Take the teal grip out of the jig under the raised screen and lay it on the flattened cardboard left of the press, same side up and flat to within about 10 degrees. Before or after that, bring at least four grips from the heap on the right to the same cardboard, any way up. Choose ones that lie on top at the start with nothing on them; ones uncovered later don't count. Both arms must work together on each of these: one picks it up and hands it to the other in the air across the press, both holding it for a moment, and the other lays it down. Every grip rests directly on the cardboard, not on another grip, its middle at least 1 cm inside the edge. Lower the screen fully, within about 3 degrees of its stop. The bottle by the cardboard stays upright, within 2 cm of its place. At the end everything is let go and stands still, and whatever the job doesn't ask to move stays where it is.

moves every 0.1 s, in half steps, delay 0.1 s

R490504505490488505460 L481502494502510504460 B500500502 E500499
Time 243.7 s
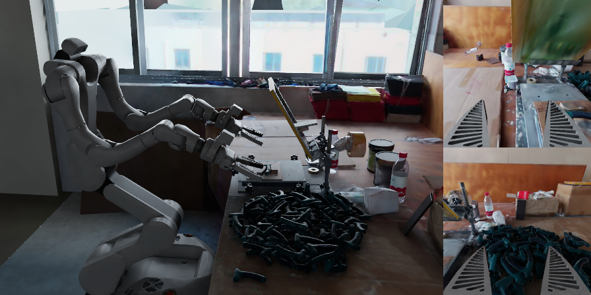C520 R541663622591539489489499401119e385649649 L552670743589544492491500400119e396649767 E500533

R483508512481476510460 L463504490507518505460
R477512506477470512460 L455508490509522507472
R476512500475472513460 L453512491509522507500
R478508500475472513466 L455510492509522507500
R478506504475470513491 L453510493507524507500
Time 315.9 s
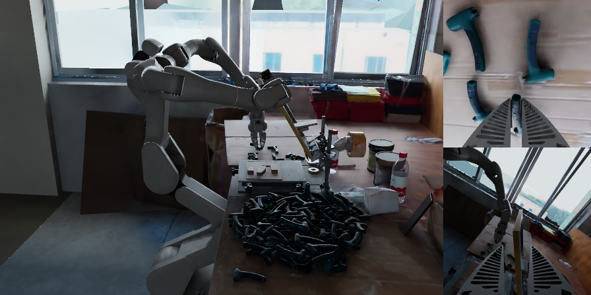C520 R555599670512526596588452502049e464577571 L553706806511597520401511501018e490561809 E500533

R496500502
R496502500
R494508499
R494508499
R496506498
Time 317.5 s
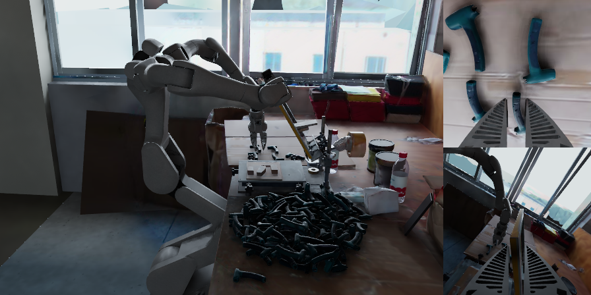C520 R557603684511528595587451504030e469574574 L553706806511597520401511500034e490561809 E500533

R444546504500498480500 L506450499
R462528502501500488500 L508464499
R464532502501500488500e465528487 L508452499
R458544502498500480500 L502434502
R450554503500498480500 L510420499
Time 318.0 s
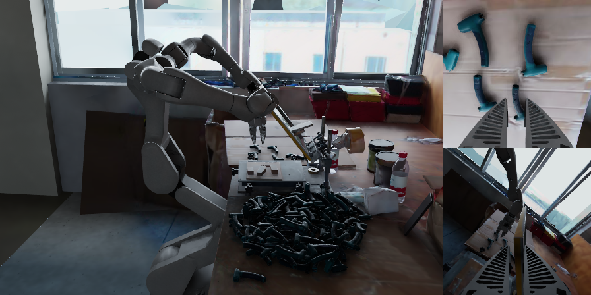C520 R546614685515528595578438507027e460579570 L552696806510597520400510500034e485557811 E500533

R466534501501500488500 L512440497
R468540501501500488500 L512470497e485500510
R464554502498500482500 L504492500e493508507
R456566502498498480500
R472542501501500488500
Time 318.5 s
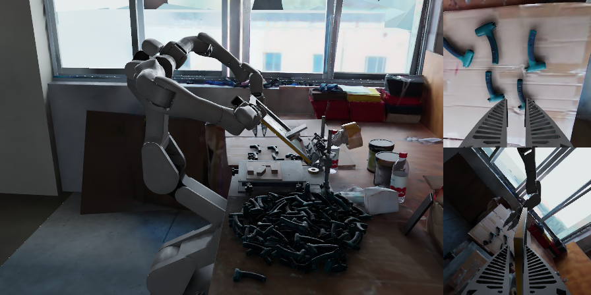C520 R537626686518528594566426509027e452585568 L554687806511597520401512500034e480554813 E500533

R474544501501500488500
R470558503498500482500
R464568504498500482500
R478544502501500488500e490502499
R484546500499500488500e498500500
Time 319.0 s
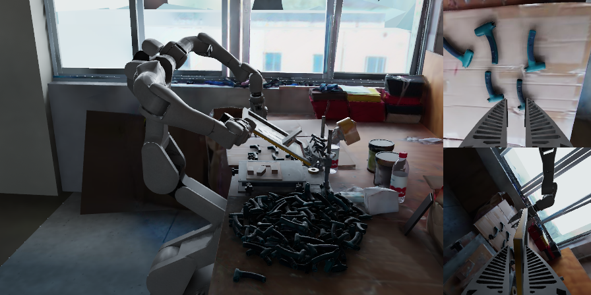C520 R529639687522526594555417510027e447590568 L553687806511597520401512500034e480554813 E500533

R486554499496500480500
R482568502498500478500
R484552502499500488500
R488552501499502488500
R492562499498502480500
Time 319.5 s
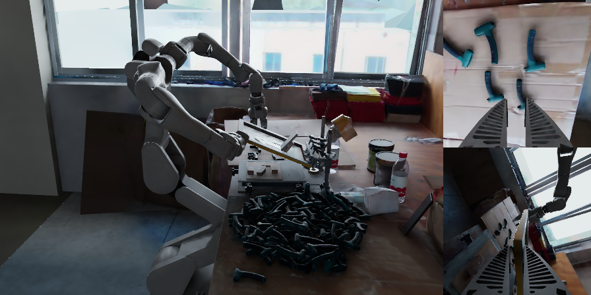C520 R525652687525524594541410512027e446592568 L553687806511597520401511500034e480554813 E500533

R488576501496500480500
R492554501497500488500e518504502
R496554500499500486500
R502562500498500480500
R498574500496502480500
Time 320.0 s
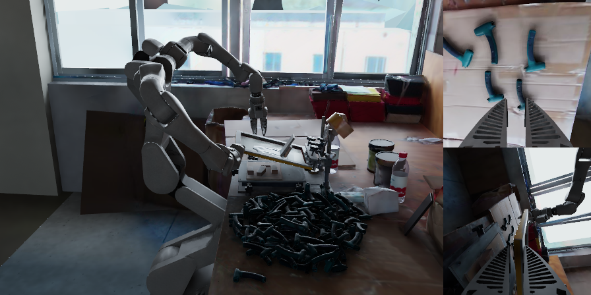C520 R523667687528521594526405514027e449594569 L553687806511597520401511500034e480554813 E500533

R496556500497502486500
R500544500499500488500
R504540500499500488500e527516509
R504542502497500490500
R502534502497500492500
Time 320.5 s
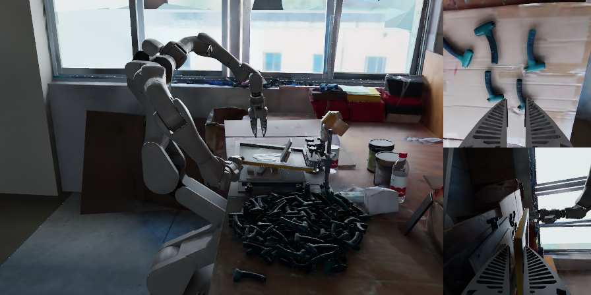C520 R523679687531519593514402515027e454599571 L553687806511597520401511500034e480554813 E500533

R502528500499500492500
R502520500499500494500
R502518500
R504514502500500496500
R504514500499500494500
